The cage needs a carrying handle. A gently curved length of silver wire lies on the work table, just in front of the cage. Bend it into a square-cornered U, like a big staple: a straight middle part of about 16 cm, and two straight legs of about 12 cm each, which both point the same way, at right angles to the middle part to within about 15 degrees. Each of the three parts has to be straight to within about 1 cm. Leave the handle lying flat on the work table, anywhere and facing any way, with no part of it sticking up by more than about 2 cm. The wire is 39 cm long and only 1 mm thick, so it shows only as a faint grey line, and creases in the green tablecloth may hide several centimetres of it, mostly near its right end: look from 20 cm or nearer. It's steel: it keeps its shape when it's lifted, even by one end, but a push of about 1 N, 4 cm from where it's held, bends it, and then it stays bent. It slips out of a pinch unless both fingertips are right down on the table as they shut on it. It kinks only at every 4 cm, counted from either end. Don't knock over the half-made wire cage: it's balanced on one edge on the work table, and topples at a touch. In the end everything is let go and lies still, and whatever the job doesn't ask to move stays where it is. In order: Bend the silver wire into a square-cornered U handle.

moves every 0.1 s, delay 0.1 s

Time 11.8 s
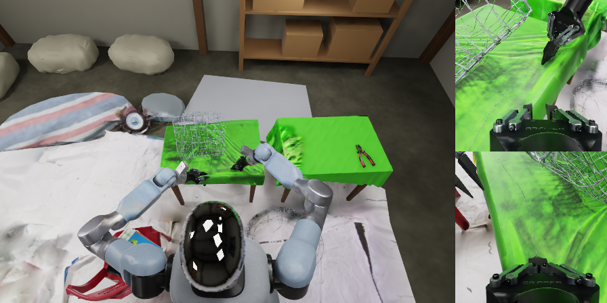C556 R491816431443581514524500597001e580729346 L461805414559570540556500417022e364739311

R531488503501488499500
R527493502501492499500
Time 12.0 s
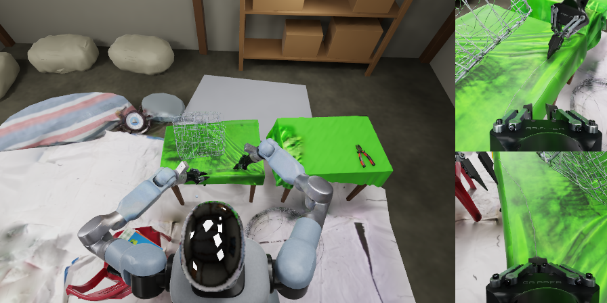C556 R496813430442581507513500599001e580726347 L461805414559570540556500417022e364739311

R523497499500494499500
R519495501501495500500
